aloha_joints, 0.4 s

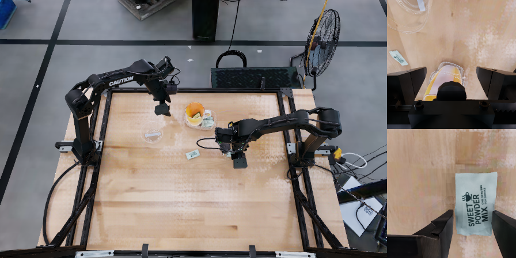R joints -6 99 57 -48 0 -9, 33 -181 35, 1 0 -100, 100 4 1, 33. L joints 43 113 87 -56 22 34, 219 117 102, -18 -36 -91, 97 7 -22, 78. Camera -302 6 1020, 41 0 -91, 1 -100 0
[0.747, 1.968, 1.526, -0.983, 0.376, 0.599, 0.98, -0.101, 1.726, 0.992, -0.834, -0.003, -0.155, 0.42]

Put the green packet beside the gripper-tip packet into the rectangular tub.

[0.976, 1.839, 1.195, -0.925, 0.645, 1.030, 1.00, -0.101, 1.726, 0.992, -0.834, -0.003, -0.155, 0.34]
